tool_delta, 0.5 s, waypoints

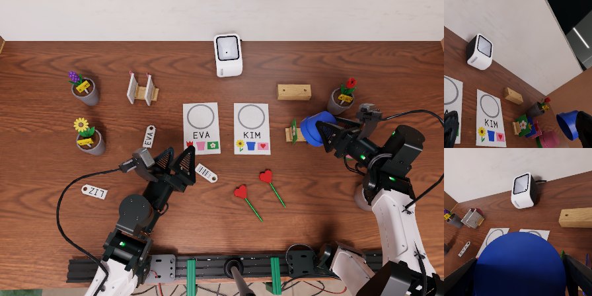R 286 703 314, -58 31 75, 77 51 39, 65. L -80 692 230, 42 6 90, 61 -76 -23, 92. Camera 926, 3 94 33, 100 -3 0

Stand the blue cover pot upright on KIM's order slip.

R478401559521493560459 L475564539468485455500
